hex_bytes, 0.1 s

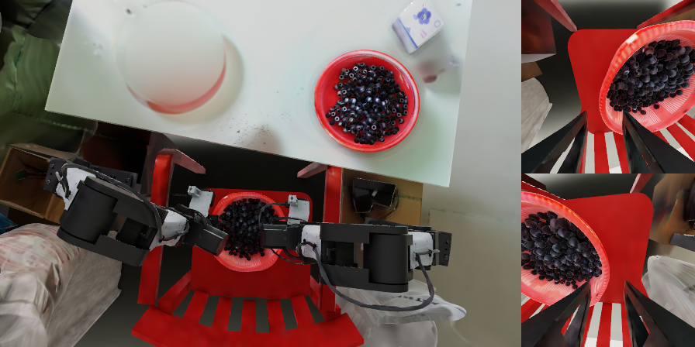R 105 997 -61, -10 100 0, 99 10 -9, 47. L -129 993 -39, 16 99 -2, 98 -16 -8, 46. Camera 846, 2 99 11, 100 -2 0

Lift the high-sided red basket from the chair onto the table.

8007FB80180080080087B8008008007F97FE7F8891
